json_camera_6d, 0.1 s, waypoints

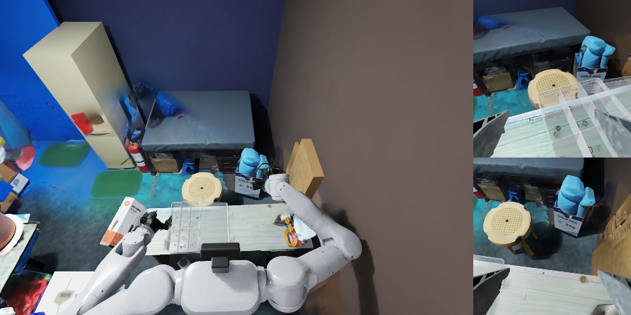R 130 134 1096, -14 8 99, 98 -9 15, 82. L -368 290 1112, 16 -28 95, 97 20 -10, 83. Camera 1220, 2 -64 -77
{"right": {"position": [0.130, 0.134, 1.096], "rotation": [-0.104, -0.992, 0.071, 0.984, -0.092, 0.150], "gripper": 0.082}, "left": {"position": [-0.368, 0.290, 1.112], "rotation": [0.162, -0.938, -0.307, 0.974, 0.202, -0.102], "gripper": 0.083}}

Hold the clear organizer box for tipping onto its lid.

{"right": {"position": [0.128, 0.139, 1.096], "rotation": [-0.117, -0.992, 0.050, 0.980, -0.107, 0.169], "gripper": 0.042}, "left": {"position": [-0.366, 0.289, 1.114], "rotation": [0.169, -0.933, -0.319, 0.969, 0.217, -0.122], "gripper": 0.043}}
